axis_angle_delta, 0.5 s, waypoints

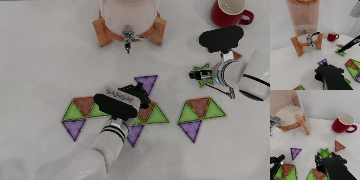R 437 -213 43, 35 5 -94, 12 -99 -1, 62. L 412 -25 53, 69 -37 -61, -47 -88 0, 0. Camera 169 14 928, 26 -3 -97, -11 -99 0

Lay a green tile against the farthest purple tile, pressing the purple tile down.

right position: 1.2 0.4 -0.7; rotation: -0.08 -0.46 -0.88 3.4; gripper: 6.2
left position: 0.1 0.0 0.0; rotation: 0.86 -0.08 0.51 0.1
